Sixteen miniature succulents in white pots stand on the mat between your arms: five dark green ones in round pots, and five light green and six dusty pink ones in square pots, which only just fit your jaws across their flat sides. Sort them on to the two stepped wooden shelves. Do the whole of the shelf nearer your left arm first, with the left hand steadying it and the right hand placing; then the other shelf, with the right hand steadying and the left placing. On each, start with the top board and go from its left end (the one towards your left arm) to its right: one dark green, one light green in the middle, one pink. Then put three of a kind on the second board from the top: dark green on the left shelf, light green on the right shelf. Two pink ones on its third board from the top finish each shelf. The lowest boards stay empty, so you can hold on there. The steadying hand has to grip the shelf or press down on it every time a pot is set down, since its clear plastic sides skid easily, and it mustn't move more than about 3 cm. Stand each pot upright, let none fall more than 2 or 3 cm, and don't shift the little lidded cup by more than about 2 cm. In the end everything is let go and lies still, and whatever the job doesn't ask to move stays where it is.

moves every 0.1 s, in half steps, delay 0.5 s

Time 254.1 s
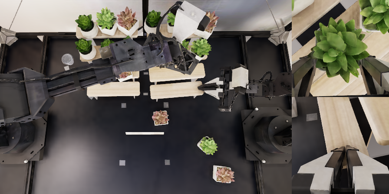C578 R546662297414549512514500599000 L520636318528587540582500443048

R504510496 L495508507
R504508496 L495508507
R504510496 L493506507
R504510496 L493506507
R504510496 L493506507
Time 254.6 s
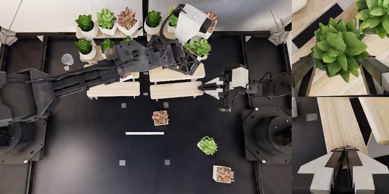C578 R546662297414549512514500599000 L522638318529587540582500442048

R504510496 L493506507
R504510496 L495504507
R504510496 L494504505
R504510496 L494504505
R504510496 L496504502
R504510496 L496506502
R504512496 L496504502500500502514
R504512496 L496506502500500502511
R504510496 L496504502500500502508
R504510496
R504512496 L502498496
R504510496 L502498496
R504510496 L507484491
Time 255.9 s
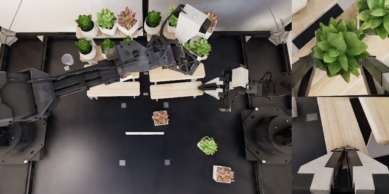C578 R546662297414549512514500599000 L521639319528587540582500442056

R504510496 L511468489
R504510496 L511454487
R504510496 L507452485
R504508496 L505450486
R504510496 L503446484
R504510496 L504452472502502496500
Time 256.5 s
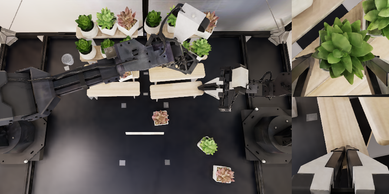C578 R546662297414549512514500599000 L521638320527587541583501444057

R504510496 L504462457502500496500
R504510496 L510472429503498494500
R504510496 L512478407503496492500
R504510496 L526498379505500492500
R504510496 L536514364509502491500
